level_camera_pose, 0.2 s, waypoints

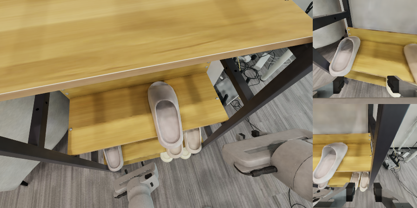R 240 399 106, -14 77 63, 98 0 21, 31. L -115 797 55, -25 71 66, 91 -5 40, 77. Camera 1216, -1 89 45, 100 1 0
R560600276486577563598500521031 L471699264475571566591495540077

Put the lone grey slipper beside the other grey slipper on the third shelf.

R560600276487577563598500521032 L466700271473569567590494543078
